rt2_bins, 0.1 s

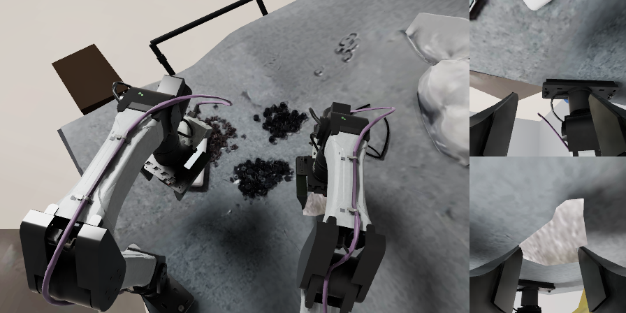R 373 -17 62, -8 -9 -99, 55 -83 3, 65. L 173 270 142, -2 -1 -100, 7 -100 1, 82. Camera 69 -4 814, 34 26 -90, 62 -79 0

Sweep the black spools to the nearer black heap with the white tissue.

0 128 128 127 129 128 128 81 128 128 128 128 128 128 14
